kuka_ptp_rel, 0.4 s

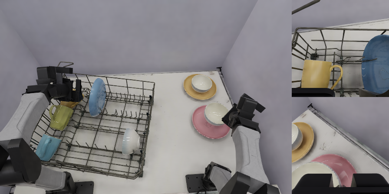R joints -27 59 39 -27 5 20, 244 -429 109, 58 -39 -72, -69 -70 -18, 5. L joints 3 87 73 -35 12 10, 387 300 163, 65 -17 -74, -20 -98 4, 74. Camera -105 -21 844, 57 -3 -82, -6 -100 0

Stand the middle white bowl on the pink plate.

R: PTP_REL {A1 0.04, A2 0.02, A3 0.00, A4 0.29, A5 0.25, A6 -0.11}
R: GRIP(0.0)
L: PTP_REL {A1 0.11, A2 -0.25, A3 -0.40, A4 0.36, A5 0.18, A6 0.09}
